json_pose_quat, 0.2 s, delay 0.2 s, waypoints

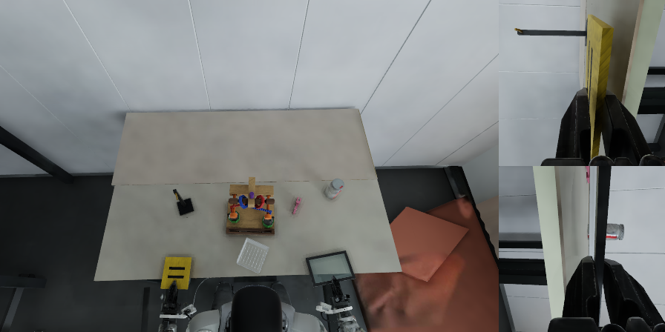R 143 -301 27, 98 20 -8, 8 0 100, 5. L 109 291 28, 100 1 -4, -4 -1 -100, 5. Camera 78 22 1104, 44 1 -90, 3 -100 1
{"right": {"position": [0.143, -0.301, 0.027], "rotation": [0.424, 0.471, 0.565, 0.528], "gripper": 0.005}, "left": {"position": [0.109, 0.291, 0.028], "rotation": [0.489, -0.516, 0.505, -0.490], "gripper": 0.005}}

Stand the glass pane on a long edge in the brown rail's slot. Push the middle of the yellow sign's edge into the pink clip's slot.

{"right": {"position": [0.186, -0.242, 0.056], "rotation": [0.398, 0.472, 0.571, 0.541], "gripper": 0.000}, "left": {"position": [0.113, 0.291, 0.042], "rotation": [0.494, -0.509, 0.499, -0.498], "gripper": 0.000}}
